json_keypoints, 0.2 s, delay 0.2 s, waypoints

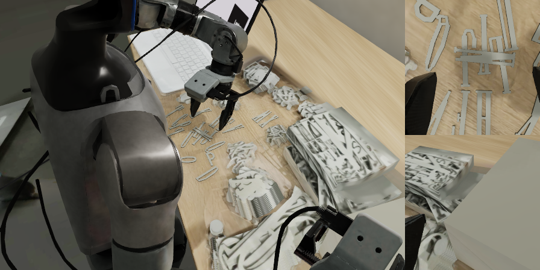R 231 -282 171, 88 37 -31, 37 -93 -6, 82. L 228 119 40, -37 -17 -91, -41 91 0, 63. Camera -63 -392 622, 33 60 -73, 88 -48 0
{"right": {"points": [125.9, -326.1, 208.4, 212.2, -234.5, 174.2, 250.0, -329.3, 168.4]}, "left": {"points": [272.8, 139.5, 149.8, 210.7, 157.1, 40.4, 244.9, 81.1, 40.5]}}

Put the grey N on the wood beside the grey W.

{"right": {"points": [125.9, -326.1, 208.5, 212.2, -234.5, 174.4, 250.1, -329.2, 168.6]}, "left": {"points": [263.0, 135.0, 145.0, 201.6, 156.2, 35.9, 228.8, 77.6, 37.0]}}
